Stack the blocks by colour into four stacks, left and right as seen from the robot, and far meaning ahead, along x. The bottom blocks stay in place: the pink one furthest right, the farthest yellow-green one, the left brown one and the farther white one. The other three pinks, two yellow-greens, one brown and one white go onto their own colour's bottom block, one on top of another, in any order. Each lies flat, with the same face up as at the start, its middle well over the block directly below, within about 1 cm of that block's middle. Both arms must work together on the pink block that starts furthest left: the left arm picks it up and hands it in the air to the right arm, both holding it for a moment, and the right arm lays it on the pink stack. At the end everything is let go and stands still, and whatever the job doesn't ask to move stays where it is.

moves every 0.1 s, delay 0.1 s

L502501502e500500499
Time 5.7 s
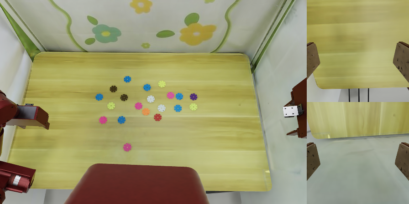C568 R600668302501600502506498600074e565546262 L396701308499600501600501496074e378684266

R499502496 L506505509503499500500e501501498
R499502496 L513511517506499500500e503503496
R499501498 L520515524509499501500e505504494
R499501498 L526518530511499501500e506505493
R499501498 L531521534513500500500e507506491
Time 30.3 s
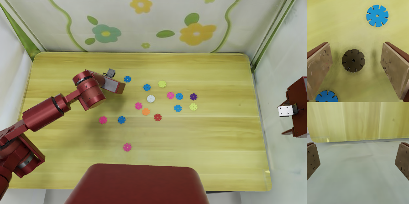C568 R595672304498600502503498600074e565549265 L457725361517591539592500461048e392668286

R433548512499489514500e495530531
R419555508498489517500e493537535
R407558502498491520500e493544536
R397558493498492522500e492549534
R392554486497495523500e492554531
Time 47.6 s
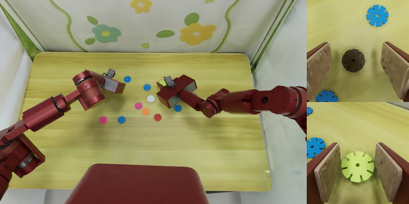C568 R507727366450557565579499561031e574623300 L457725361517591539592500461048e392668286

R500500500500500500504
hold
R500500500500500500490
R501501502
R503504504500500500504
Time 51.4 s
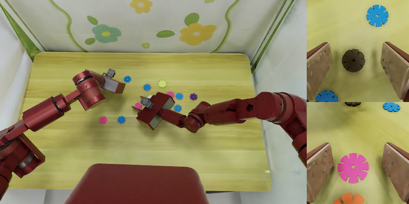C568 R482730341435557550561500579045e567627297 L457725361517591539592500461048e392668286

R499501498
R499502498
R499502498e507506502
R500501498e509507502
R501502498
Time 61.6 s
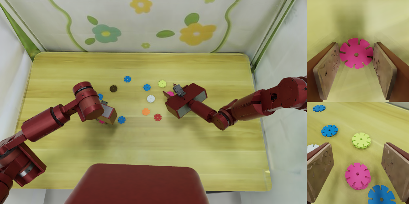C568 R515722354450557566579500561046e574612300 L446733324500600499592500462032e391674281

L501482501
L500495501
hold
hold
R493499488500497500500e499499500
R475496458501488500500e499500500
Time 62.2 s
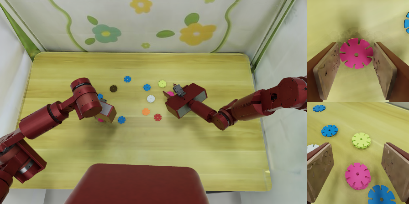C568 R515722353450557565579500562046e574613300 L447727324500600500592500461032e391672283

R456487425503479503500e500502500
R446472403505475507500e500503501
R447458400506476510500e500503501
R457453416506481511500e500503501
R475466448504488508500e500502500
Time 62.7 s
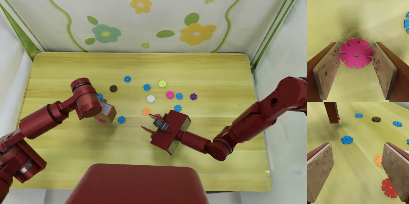C568 R490709311424546545550498587046e574613300 L447727324500600500592500461032e391672283

R491486480501496503500e500500500
R498497497
hold
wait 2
L537485483497502489500e510503498
L599450449490507469500e529508495
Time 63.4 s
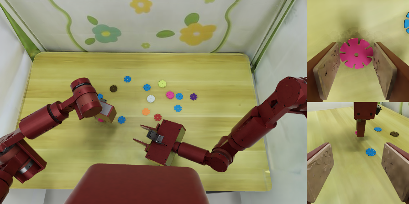C568 R485703302418542540544498590046e574614300 L449726322503600499592497461032e392672283

L606437439488510465500e534509495
L551465467494506483500e518504497
L509493493499501497500
hold
hold
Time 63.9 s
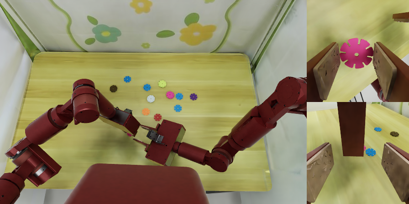C568 R485703302418542540544498590046e574614300 L479709304535593484581462456032e401675281

hold
R491505502e495505499
R474512507e484512496
R470513508e482513495
R483506503e490507497
R496501500
hold
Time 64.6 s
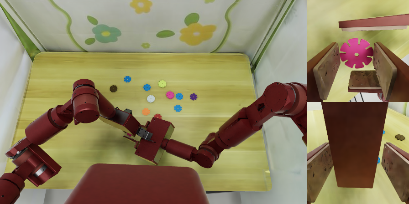C568 R476707306418541541544497590046e569618299 L479709304535593484581462456032e401675281

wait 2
R501501499e501502500
R501501498e501502500
R501501499e501502500
R501501500e500501500
hold
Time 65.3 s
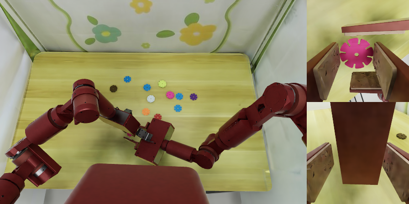C568 R476707305418541540544498590046e569618299 L479709304535593484581462456032e401675281

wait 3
R500500499500500500478
R500500500500500500478
R500500500500500501492
R500500500500500500493
R500500500500500500494
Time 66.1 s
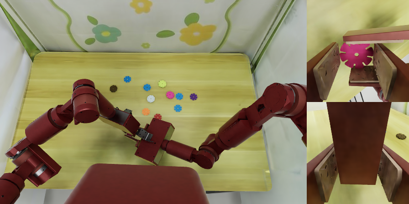C568 R476707305418541541544498590031e569618299 L478709304534593484581462456032e401675281

R500500500500500500494
hold
hold
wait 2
L500500500500500500514
L500500500500500500510
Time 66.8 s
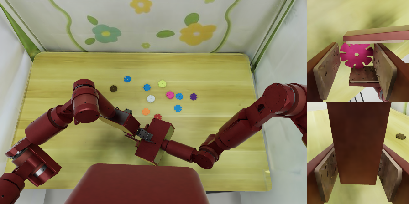C568 R477707305418541541544498590031e569618299 L478709304534593484581462456036e401675281

hold
hold
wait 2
L493479504
L485458507
L485451507500500500508
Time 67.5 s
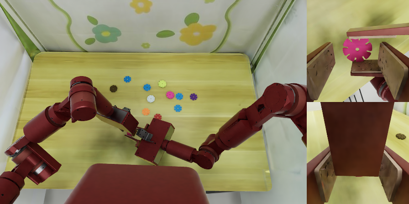C568 R477707305418541541544498590031e569618299 L476703305534593484582462456042e401673283

L488453505500500500508
L490457505500501500527
L490459505500501500525
L494476503500500500506
L499493501
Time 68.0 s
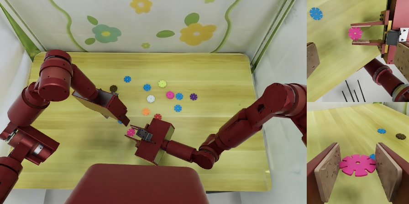C568 R477707305418541541544498590031e569619299 L470681308534593484582462456075e401662292

hold
hold
R509507515499506501490e503505500
R535523551498520501490e508516501
R569538584499534502504e514527500
R594541592502540503500e517534498
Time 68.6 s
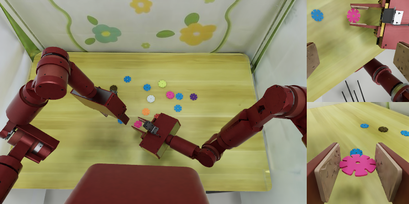C568 R487713319427540556561501579031e571622299 L470680309534593484582462456075e401661293

R595533576505536502490e515532497
R568519546505523501490e510522497
R528507516502509501504e504509499
R505502502
R500500500500500500490
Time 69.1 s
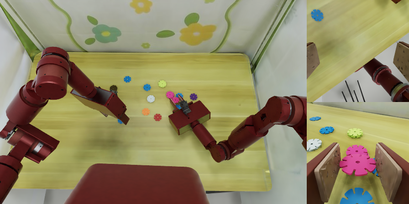C568 R521724345457534583589500546031e577633298 L470680309534593484582462456075e401661293

hold
R500500500500500500504
R494503509e497502499
R484507527500500500490e492504497
R482506530e491505497
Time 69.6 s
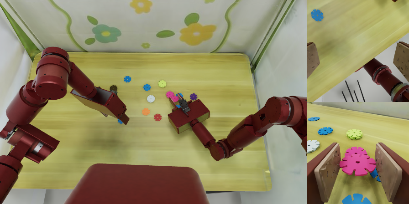C568 R519725348457534583589499546031e576634298 L470680309534593484582462456075e401661293

R490502514500500500504e495502498
R497501502
R500500500500500500490
hold
R500500500500500500504
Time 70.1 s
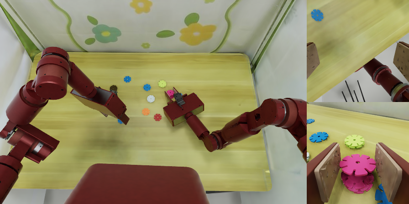C568 R516726354457534583589499546031e574635297 L470680309534593484582462456075e401661293

R500502500
R500504500500500500490
R500503500500500500514
R500501500500500500508
hold
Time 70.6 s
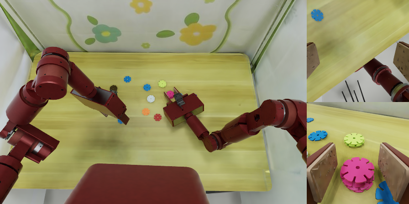C568 R516727354457534584589499546040e574636297 L470680309534593484582462456075e401661293

hold
hold
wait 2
R501487497500500500505
R503475495500500500505
R504472496501500500520
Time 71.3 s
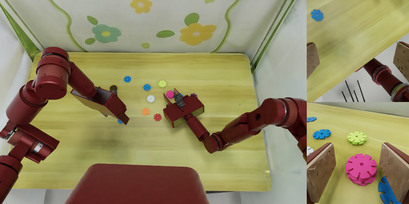C568 R516725352456535583589500546043e574633297 L470680309534593484582462456075e401661293

R505474494501500500519
R505477493500500500516e511481506
R505479494500500500511e512483505
R503488498
R501496500
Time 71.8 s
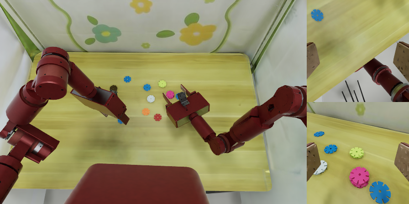C568 R518713349456535583589500546073e578623300 L470680309534593484582462456075e401661293

hold
hold
hold
hold
hold
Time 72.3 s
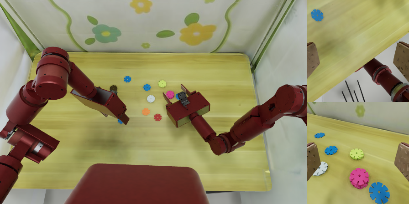C568 R518713349456534583589500546073e578623300 L470680309534593484582462456075e401661293

hold
hold
hold
hold
hold
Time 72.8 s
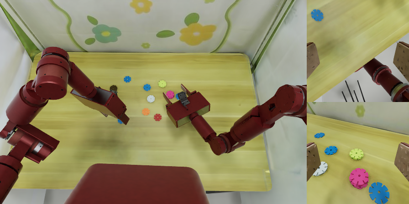C568 R518713349457534583589500546073e578623300 L470680309534593484582462456075e401661293

hold
hold
hold
hold
hold
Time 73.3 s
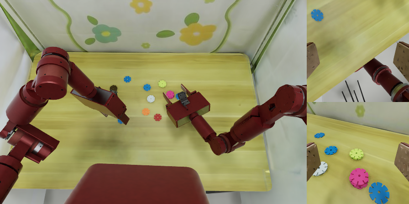C568 R518713349457534583589500546073e578623300 L470680309534593484582462456075e401661293

done
